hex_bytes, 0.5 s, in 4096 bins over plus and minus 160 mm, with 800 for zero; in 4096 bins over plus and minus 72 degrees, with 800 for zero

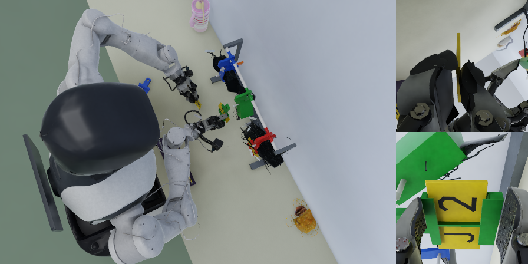R 126 1191 376, 89 18 41, -16 98 -7, 60. L -5 1247 491, 56 64 -53, 81 -54 22, 2. Camera 1330, 1 97 25, 100 -1 0

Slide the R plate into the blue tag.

81E7F38E88018007FFD6A800800800800800800FFF
